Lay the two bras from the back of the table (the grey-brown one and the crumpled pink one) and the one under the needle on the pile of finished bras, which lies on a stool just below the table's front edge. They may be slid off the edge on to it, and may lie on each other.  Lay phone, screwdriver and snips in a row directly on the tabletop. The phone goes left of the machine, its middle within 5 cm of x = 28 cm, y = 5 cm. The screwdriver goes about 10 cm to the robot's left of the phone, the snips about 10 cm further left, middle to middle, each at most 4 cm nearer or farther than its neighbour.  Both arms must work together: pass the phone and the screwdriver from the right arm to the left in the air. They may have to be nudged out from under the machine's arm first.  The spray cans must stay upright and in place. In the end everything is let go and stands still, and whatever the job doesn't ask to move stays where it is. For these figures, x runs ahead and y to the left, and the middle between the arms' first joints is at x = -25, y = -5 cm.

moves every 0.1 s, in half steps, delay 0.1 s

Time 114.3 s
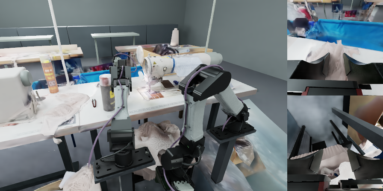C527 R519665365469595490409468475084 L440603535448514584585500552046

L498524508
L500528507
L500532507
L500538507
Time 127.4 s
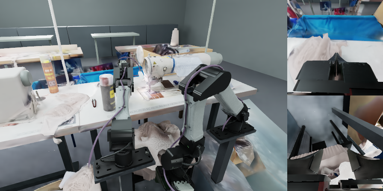C527 R519665365469595490409468475084 L453609537465517592593497536000

L483518454485494498500
L479516447485492498500
L473516442486490497500
L469514435486488497500
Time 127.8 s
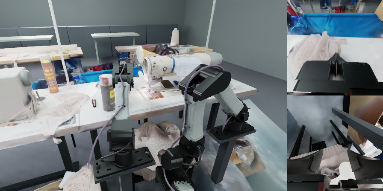C527 R519665365469595490409468475084 L453610533465518592593498536000

L467512429486486497500
L466510427487486499500
L466508431489484497500
L469506439489484497500
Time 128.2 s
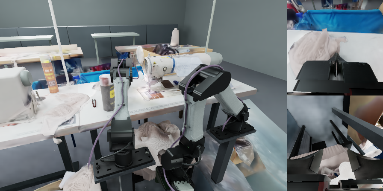C527 R519665365470595490409468475084 L450611524463521591592499538000

L472504447491486496500
L473504453491486496500
L475504457491486496500
L477502460491488496500
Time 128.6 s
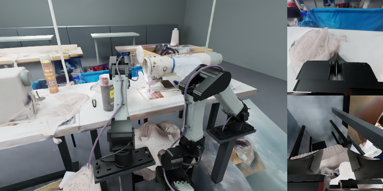C527 R519665365470595490409468475084 L448611518461521590591499540000

L480502461491488496500
L480502461491488496500
L480502461491488496500
L482502467491488496500
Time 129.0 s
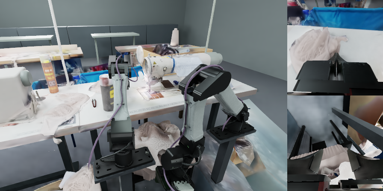C527 R519665365470595490409468475084 L447611516460521589591499542000

L485502472491490496500
L487502475491490496500
L487502475491490496500
L485502476491490496500
L487502475491490496500
L487502475491490496500
L485502476492490498500
L485502476492490498500
L487502472489490497500
